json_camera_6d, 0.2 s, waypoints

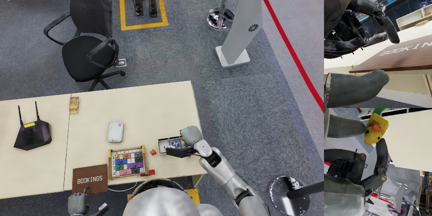R 116 156 1192, 4 39 92, -66 -68 32, 18, tips -41 151 33, -11 168 84, -19 120 31, -40 123 35, -59 115 34. L -384 450 1220, -4 -5 100, 11 99 6, 45, tips 44 -116 93, 41 -165 121, 16 -111 61, -1 -116 67, -23 -112 66. Camera 1305, -2 -46 -89
{"right": {"position": [0.116, 0.156, 1.192], "rotation": [-0.753, 0.617, -0.229, -0.657, -0.683, 0.318], "gripper": 0.018, "thumb": [-0.041, 0.151, 0.033], "index": [-0.011, 0.168, 0.084], "middle": [-0.019, 0.120, 0.031], "ring": [-0.040, 0.123, 0.035], "little": [-0.059, 0.115, 0.034]}, "left": {"position": [-0.384, 0.450, 1.220], "rotation": [0.993, -0.117, 0.036, 0.114, 0.992, 0.059], "gripper": 0.045, "thumb": [0.044, -0.116, 0.093], "index": [0.041, -0.165, 0.121], "middle": [0.016, -0.111, 0.061], "ring": [-0.001, -0.116, 0.067], "little": [-0.023, -0.112, 0.066]}}

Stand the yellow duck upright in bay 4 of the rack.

{"right": {"position": [0.166, 0.147, 1.196], "rotation": [-0.758, 0.613, -0.225, -0.651, -0.685, 0.327], "gripper": 0.013, "thumb": [-0.042, 0.151, 0.033], "index": [-0.011, 0.168, 0.084], "middle": [-0.019, 0.120, 0.031], "ring": [-0.040, 0.123, 0.035], "little": [-0.059, 0.115, 0.034]}, "left": {"position": [-0.385, 0.450, 1.220], "rotation": [0.993, -0.116, 0.036, 0.114, 0.992, 0.057], "gripper": 0.050, "thumb": [0.044, -0.117, 0.093], "index": [0.041, -0.165, 0.121], "middle": [0.016, -0.111, 0.061], "ring": [-0.001, -0.116, 0.067], "little": [-0.023, -0.112, 0.066]}}
